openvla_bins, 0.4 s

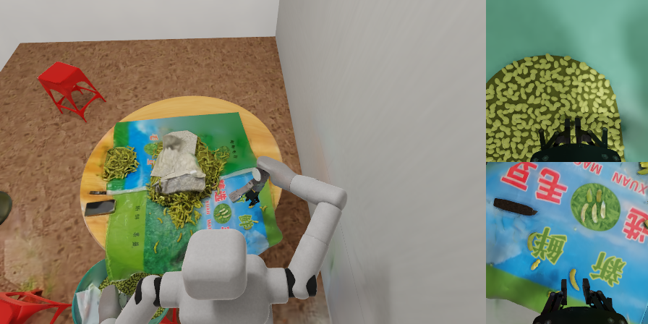R 33 200 1284, -23 63 75, -55 -72 44, 24. L -502 737 1325, 26 49 83, 5 85 -52, 7. Camera 1302, 0 -52 -85

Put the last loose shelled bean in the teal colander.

128 128 128 128 128 128 89 128 128 128 127 127 129 72
